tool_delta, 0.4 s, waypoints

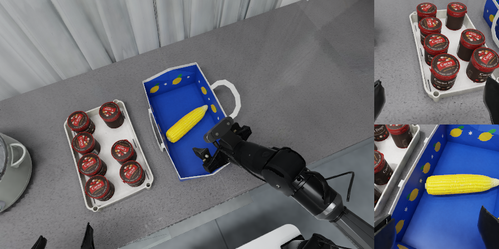R 48 603 229, -56 66 51, 71 7 70, 75. L -264 588 6, -15 53 84, 98 1 17, 91. Camera 793, -1 91 41, 100 1 0

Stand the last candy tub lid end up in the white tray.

R446536427489511500501 L500500500500500500501
